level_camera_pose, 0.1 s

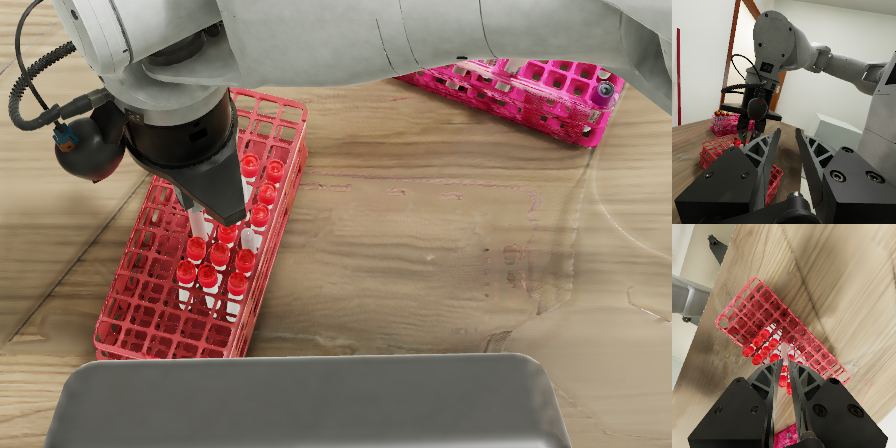R -96 722 375, 0 100 0, -50 0 86, 10. L -206 599 272, 97 0 23, 22 -29 -93, 25. Camera 842, 1 90 44, 100 -1 0
R476680344500600500450500586010 L449650318597500523522471407025

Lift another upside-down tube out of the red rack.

R476678344500600500450500586000 L449650318597500523522471407026
